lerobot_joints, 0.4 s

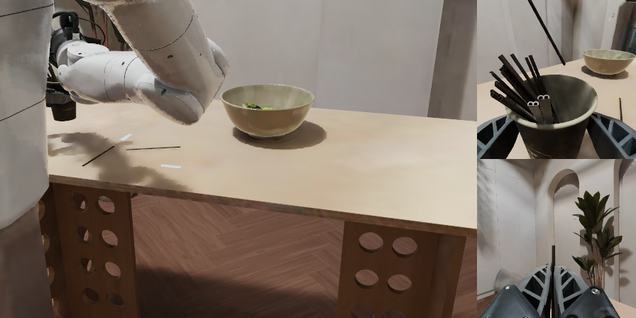R joints -46 -87 17 -68 42 -17 -13, 530 265 248, 65 74 18, 75 -66 -4, 3. L joints 90 -64 -96 -84 -16 7 -46, 516 244 104, 78 -57 -26, -59 -80 0, 63. Camera -513 -510 450, 88 29 -38, 31 -95 0
{"right_j1.pos": -46.2, "right_j2.pos": -86.9, "right_j3.pos": 17.1, "right_j4.pos": -68.5, "right_j5.pos": 42.4, "right_j6.pos": -17.3, "right_j7.pos": -13.2, "right_grip.pos": 4, "left_j1.pos": 90.3, "left_j2.pos": -63.7, "left_j3.pos": -96.4, "left_j4.pos": -83.6, "left_j5.pos": -16.1, "left_j6.pos": 6.6, "left_j7.pos": -45.5, "left_grip.pos": 74}

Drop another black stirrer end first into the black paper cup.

{"right_j1.pos": -49.0, "right_j2.pos": -88.3, "right_j3.pos": 18.4, "right_j4.pos": -63.3, "right_j5.pos": 39.9, "right_j6.pos": -20.5, "right_j7.pos": -10.1, "right_grip.pos": 1, "left_j1.pos": 90.3, "left_j2.pos": -63.7, "left_j3.pos": -96.4, "left_j4.pos": -83.6, "left_j5.pos": -16.1, "left_j6.pos": 6.6, "left_j7.pos": -45.5, "left_grip.pos": 66}
